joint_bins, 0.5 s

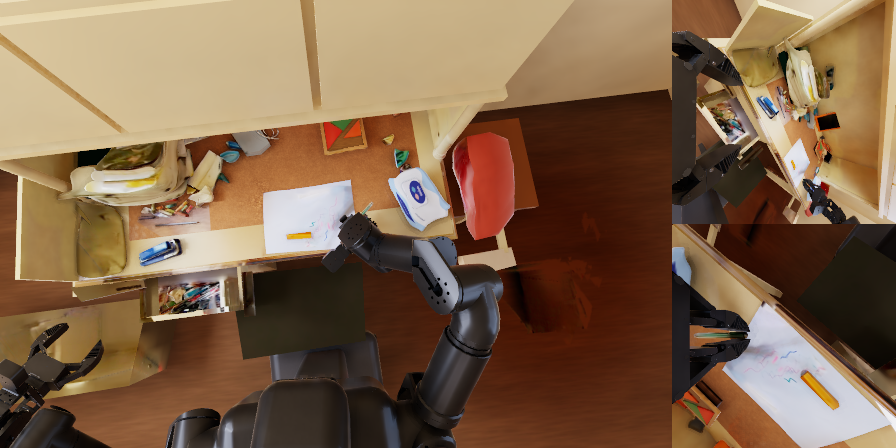R joints 51 -160 -26 -114 -34 23 24, 475 -162 42, 28 -1 -96, 72 66 20, 12. L joints 25 35 73 -123 4 49 -97, 267 539 224, 69 -41 -59, -51 -86 0, 94. Camera 279 -84 1187, 18 -2 -98, -13 -99 0

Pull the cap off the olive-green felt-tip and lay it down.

119 126 143 122 196 96 119 0 128 128 128 128 128 128 128 255
